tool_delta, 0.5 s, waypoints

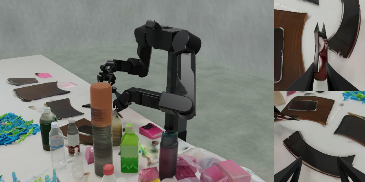R -217 640 1836, -28 67 -69, -92 2 40, 66. L -125 702 1594, -53 76 38, 58 0 81, 21. Base. Camera 800, 0 34 94, 100 0 0

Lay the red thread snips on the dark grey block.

R541461526520503483483 L522495487484498520489 B500500500
